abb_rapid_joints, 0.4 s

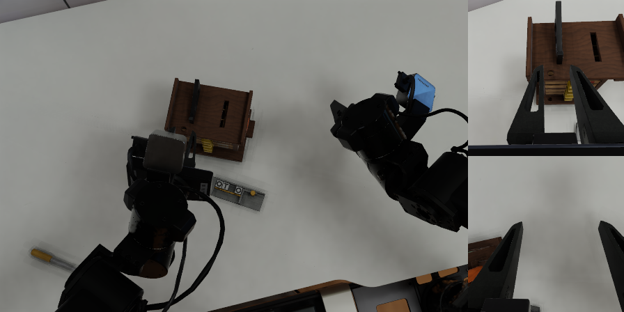R joints 31 92 -55 16 -21 69, 324 -209 95, 63 -4 -77, -56 -71 -43, 67. L joints -49 96 -57 -14 23 -9, 336 50 162, 81 -36 -46, -41 -91 -2, 26. Camera 160 20 839, 19 -5 -98, -24 -97 0
T_ROB_R: MoveAbsJ [30.7,92.5,-54.9,15.7,-20.6,68.6], vmax, fine, tool0;
T_ROB_R: g_MoveTo 67.3;
T_ROB_L: MoveAbsJ [-48.8,96.5,-56.6,-13.6,22.9,-9.2], vmax, fine, tool0;
T_ROB_L: g_MoveTo 25.5;

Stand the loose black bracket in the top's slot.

T_ROB_R: MoveAbsJ [26.5,95.5,-52.7,16.1,-27.4,64.9], vmax, fine, tool0;
T_ROB_R: g_MoveTo 67.0;
T_ROB_L: MoveAbsJ [-43.3,89.2,-42.5,-30.7,17.6,-4.0], vmax, fine, tool0;
T_ROB_L: g_MoveTo 26.3;
